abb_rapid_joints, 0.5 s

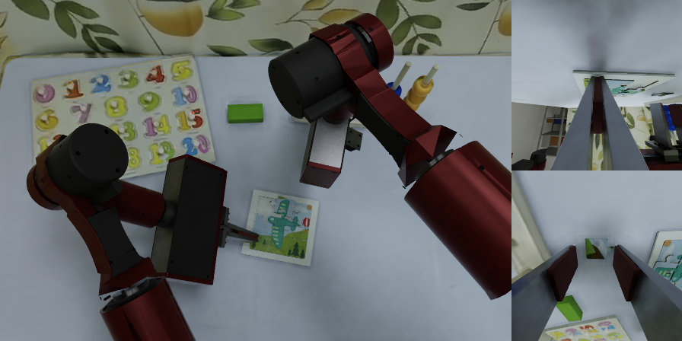R joints -4 124 49 8 -142 -79 -45, 587 -15 35, 4 1 -100, -96 26 -4, 39. L joints -129 -137 61 -96 9 126 -80, 455 98 21, -9 -71 -70, 99 -13 1, 0. Camera 327 106 655, 35 -4 -94, -4 -100 3
T_ROB_R: MoveAbsJ [-3.6,124.4,49.2,7.8,-141.5,-78.7,-45.1], vmax, fine, tool0;
T_ROB_R: g_MoveTo 38.7;
T_ROB_L: MoveAbsJ [-128.7,-136.8,61.2,-96.2,9.4,126.3,-80.3], vmax, fine, tool0;
T_ROB_L: g_MoveTo 0.0;

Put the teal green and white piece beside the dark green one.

T_ROB_R: MoveAbsJ [0.9,133.0,51.0,19.5,-138.9,-75.2,-42.1], vmax, fine, tool0;
T_ROB_R: g_MoveTo 37.3;
